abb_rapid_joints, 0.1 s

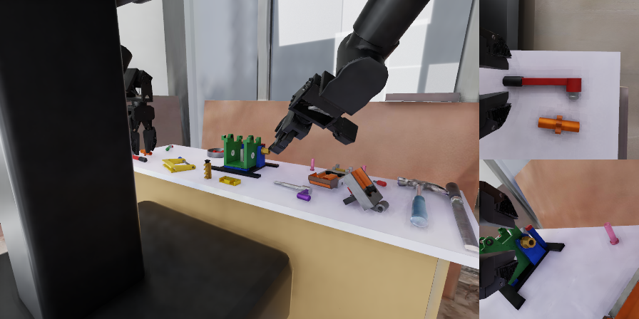R joints -16 -60 76 -94 -157 9 15, 294 -132 104, 50 69 -52, -69 -4 -72, 33. L joints 30 45 -22 -115 126 -36 59, 149 324 41, -1 4 -100, 100 1 -1, 32. Camera -368 -459 231, 80 55 -25, 57 -82 0
T_ROB_R: MoveAbsJ [-15.9,-59.8,76.1,-94.4,-157.2,8.6,15.0], vmax, fine, tool0;
T_ROB_R: g_MoveTo 32.7;
T_ROB_L: MoveAbsJ [30.5,45.3,-22.4,-115.3,126.4,-35.8,59.0], vmax, fine, tool0;
T_ROB_L: g_MoveTo 32.1;

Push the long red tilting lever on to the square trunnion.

T_ROB_R: g_MoveTo 33.5;
T_ROB_L: MoveAbsJ [29.7,44.8,-22.9,-113.9,126.4,-35.0,58.3], vmax, fine, tool0;
T_ROB_L: g_MoveTo 32.8;
